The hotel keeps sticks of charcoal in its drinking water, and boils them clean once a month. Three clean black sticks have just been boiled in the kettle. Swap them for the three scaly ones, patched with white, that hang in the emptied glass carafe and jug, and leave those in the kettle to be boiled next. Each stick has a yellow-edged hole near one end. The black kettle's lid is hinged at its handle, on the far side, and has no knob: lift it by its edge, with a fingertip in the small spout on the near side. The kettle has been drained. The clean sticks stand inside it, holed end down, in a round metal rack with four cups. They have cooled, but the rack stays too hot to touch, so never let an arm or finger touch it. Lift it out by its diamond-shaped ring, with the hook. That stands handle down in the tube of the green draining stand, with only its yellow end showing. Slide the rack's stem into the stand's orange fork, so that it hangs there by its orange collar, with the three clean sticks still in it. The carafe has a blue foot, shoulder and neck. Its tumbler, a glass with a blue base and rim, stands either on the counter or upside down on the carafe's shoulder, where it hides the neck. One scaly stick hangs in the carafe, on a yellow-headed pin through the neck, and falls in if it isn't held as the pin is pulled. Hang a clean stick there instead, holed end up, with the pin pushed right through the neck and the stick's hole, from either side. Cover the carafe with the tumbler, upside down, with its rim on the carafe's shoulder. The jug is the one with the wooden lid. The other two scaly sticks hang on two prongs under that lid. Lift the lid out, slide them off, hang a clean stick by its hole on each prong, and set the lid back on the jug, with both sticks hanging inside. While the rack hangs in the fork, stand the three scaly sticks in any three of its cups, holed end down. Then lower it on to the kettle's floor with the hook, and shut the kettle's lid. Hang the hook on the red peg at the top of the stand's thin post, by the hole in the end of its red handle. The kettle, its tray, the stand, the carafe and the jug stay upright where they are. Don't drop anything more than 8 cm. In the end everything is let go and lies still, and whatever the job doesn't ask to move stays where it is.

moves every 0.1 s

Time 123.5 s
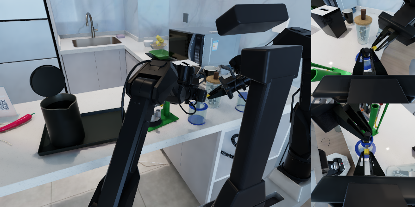C530 R556603448415553504503497600012 L549597449559533574578501438017

R490501500
R491501500
R495501500
R497500500
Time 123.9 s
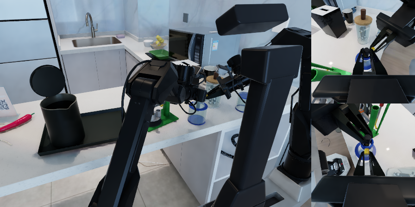C530 R554603448415553503502497600012 L549597449559533574578501438017

R498501500
R498501500
R498501500
R498501500
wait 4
R500500500500500500514 L500500500500500500514
